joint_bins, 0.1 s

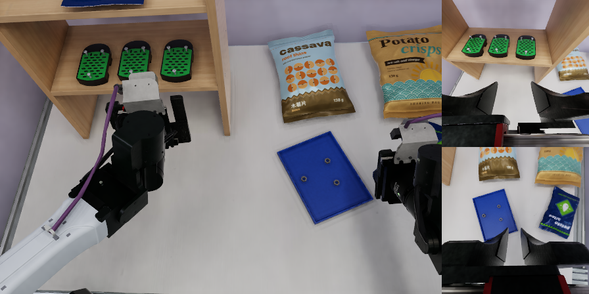R joints 6 56 34 -14 0 0, 293 -276 140, 80 8 -59, 10 -100 0, 28. L joints -34 73 53 0 -39 -12, 372 175 251, 96 11 -26, 11 -99 -2, 79. Camera -14 -12 852, 46 9 -88, 4 -100 -8

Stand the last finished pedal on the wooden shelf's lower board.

128 128 128 128 128 128 205 128 128 128 128 128 128 228
